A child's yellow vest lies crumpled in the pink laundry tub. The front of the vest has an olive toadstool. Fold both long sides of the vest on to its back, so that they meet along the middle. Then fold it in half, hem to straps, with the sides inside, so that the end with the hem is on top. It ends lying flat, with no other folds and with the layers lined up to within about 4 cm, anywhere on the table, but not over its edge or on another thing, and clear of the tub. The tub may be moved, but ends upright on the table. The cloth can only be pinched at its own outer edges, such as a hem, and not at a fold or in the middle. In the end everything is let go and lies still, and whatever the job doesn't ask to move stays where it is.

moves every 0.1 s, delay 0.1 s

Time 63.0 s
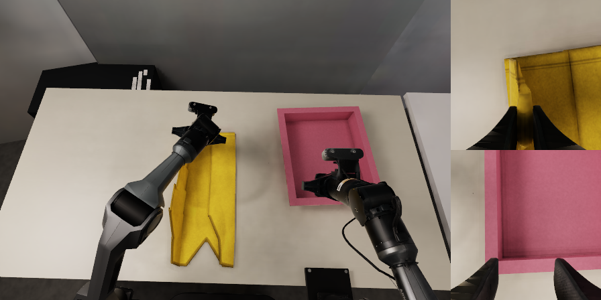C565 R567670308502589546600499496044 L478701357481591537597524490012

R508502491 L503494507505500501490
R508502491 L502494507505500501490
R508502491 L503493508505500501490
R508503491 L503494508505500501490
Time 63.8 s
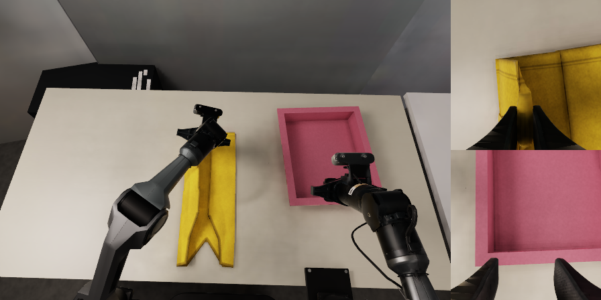C565 R570669305502589546600499497044 L480703357479590539596527491012

R500504496 L498491507504500500490
R500504496 L498491507504500500490
R500503497 L498492506503500499490
L499492505
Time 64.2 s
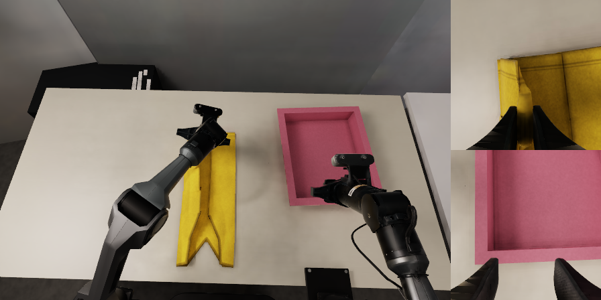C565 R570670304502589545600499497044 L480702357478589540596528491012

L500493504
L501494503
L500495502
L500497501
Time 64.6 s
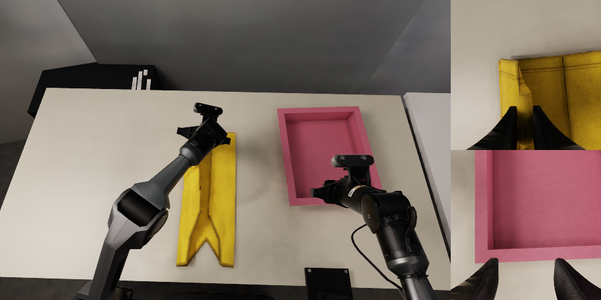C565 R570670304502589545600499497044 L481701358479589541596527491012

hold
hold
hold
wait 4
L500500500500500500522
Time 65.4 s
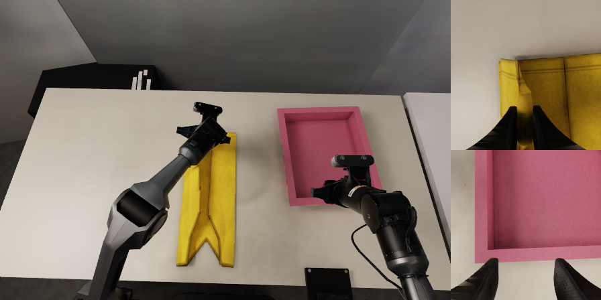C565 R570670304502589545600499497044 L481701358480589542596526491012

L500500500500500500521
L500500500500500500515
hold
hold
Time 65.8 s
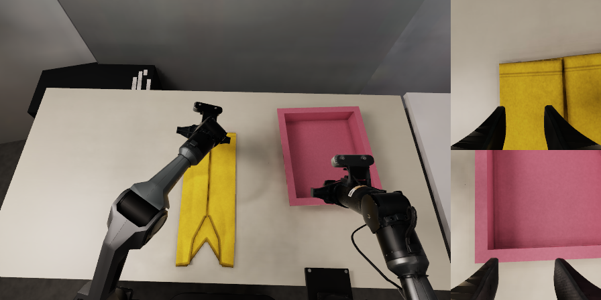C565 R570670304502589545600499497044 L481701358480589542596526491031

hold
hold
L502491496500508501500
L505482491499515502500
